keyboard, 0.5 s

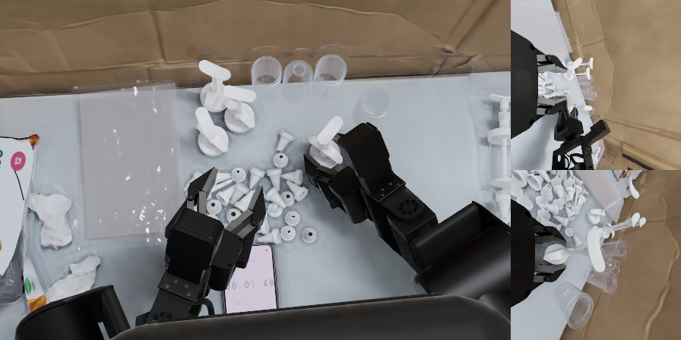R 102 895 193, -42 67 61, 83 0 56, 45. L -27 768 121, 33 47 82, 93 0 -37, 52. Camera 920, 0 98 19, 100 0 0

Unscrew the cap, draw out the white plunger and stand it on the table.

R> z11
